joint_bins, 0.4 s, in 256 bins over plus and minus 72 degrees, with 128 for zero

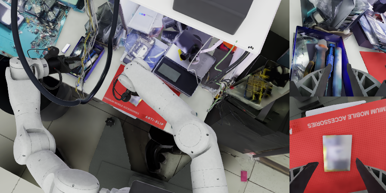R joints -7 -112 -29 -39 12 -10 68, 417 174 49, 0 0 -100, 34 94 0, 69. L joints 72 -43 -96 -46 -18 32 -71, 477 457 72, 60 -55 -58, -32 -83 46, 32. Camera 129 41 1261, 23 8 -97, 31 -95 0

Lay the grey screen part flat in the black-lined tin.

118 126 132 138 117 124 127 216 181 128 91 75 125 130 152 99
